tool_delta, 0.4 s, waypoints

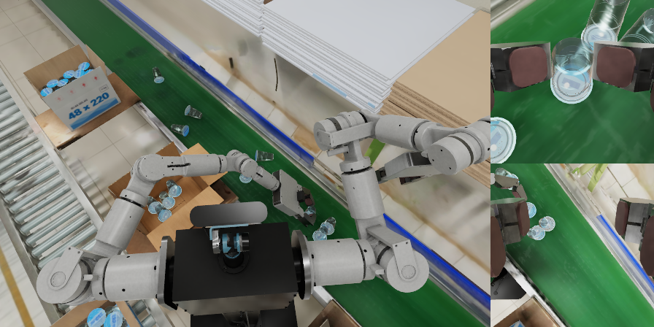R 452 874 489, -1 95 30, 100 0 4, 101. L 283 1239 539, 64 77 -3, -6 0 -100, 13. Camera 1313, -1 84 54, 100 2 0

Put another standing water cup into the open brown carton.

R500500500500500500500 L500498499500500501487
